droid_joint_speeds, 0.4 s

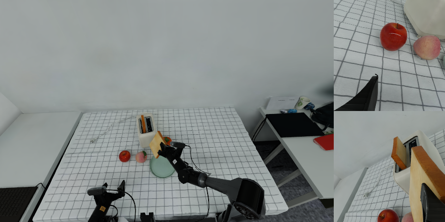R joints 54 88 -46 47 -35 6, 331 5 234, 85 48 -19, 27 -72 -64, 9. L joints -3 0 -1 -8 29 -9, 166 275 126, 90 -11 -41, 0 -97 26, 100. Camera -98 -25 942, 70 0 -72, -3 -100 -3

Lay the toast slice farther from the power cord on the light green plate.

[-0.15, 0.04, 0.24, -0.54, 0.04, 1.12, 0.92, 0.00, 0.00, 0.00, 0.00, 0.00, 0.00, 0.00]
